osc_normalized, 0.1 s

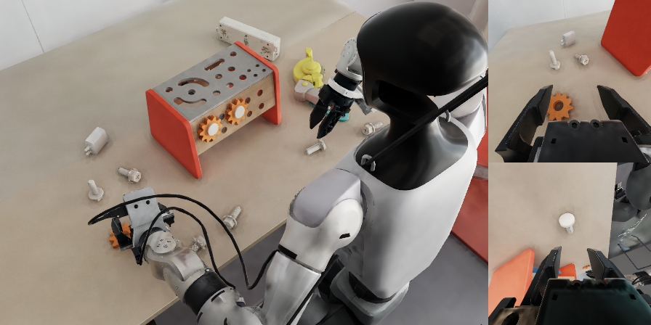R 246 -79 67, -3 53 -85, -91 34 24, 41. L 276 328 53, 90 -5 -43, -11 -99 -11, 71. Camera -220 415 780, 52 -35 -78, -55 -83 0

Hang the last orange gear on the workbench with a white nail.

[0.004, -0.016, -0.002, -0.031, -0.046, 0.036, -0.04, 0.000, 0.029, -0.010, -0.027, 0.031, 0.033, -0.78]
